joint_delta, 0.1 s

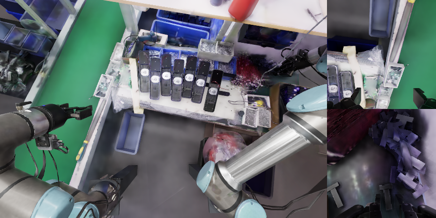R joints 44 -35 55 -105 -77 67, 692 -734 21, 10 21 -97, 92 -39 1, 28. L joints 67 -123 133 -127 -82 -15, 402 323 277, 48 -5 -88, 10 100 0, 87. Camera 264 6 767, 25 -1 -97, -2 -100 1

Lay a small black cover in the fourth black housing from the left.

R501503502497501500499 L500500500500500500501
